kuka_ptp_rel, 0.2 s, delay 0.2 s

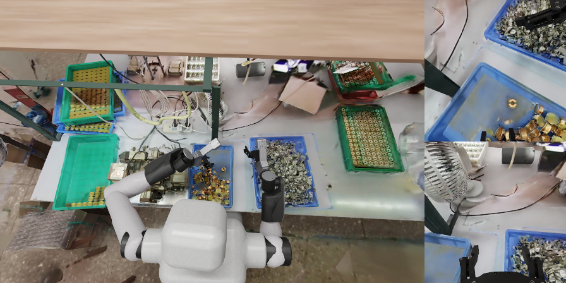R joints -8 12 3 -126 10 61 6, 473 -222 203, 82 13 -55, 15 -99 -1, 70. L joints -48 38 64 -111 -74 68 18, 404 9 156, 28 -41 -87, -83 -55 -1, 37. Camera 35 -30 1261, 40 3 -92, 4 -100 -1

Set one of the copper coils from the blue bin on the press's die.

L: PTP_REL {A1 -0.32, A2 -4.05, A3 2.52, A4 4.43, A5 0.07, A6 -0.02, A7 0.84}
L: GRIP(36.8)
